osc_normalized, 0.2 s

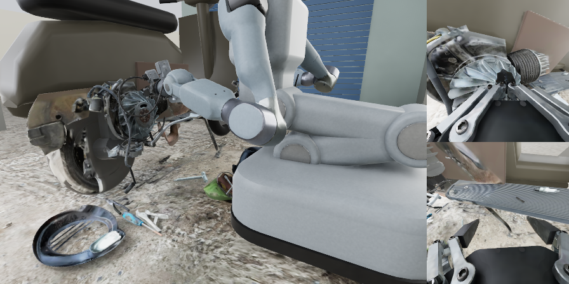R 414 -456 371, 76 31 -58, 36 -93 -2, 101. L 485 132 469, 92 -34 -18, -30 -93 21, 0. Camera -317 909 551, 49 -83 -26, -86 -51 -1

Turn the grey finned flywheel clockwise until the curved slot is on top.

[0.000, 0.000, 0.000, 0.000, 0.000, 0.000, -1.00, -0.075, 0.022, 0.019, 0.000, 0.000, 0.000, 1.00]
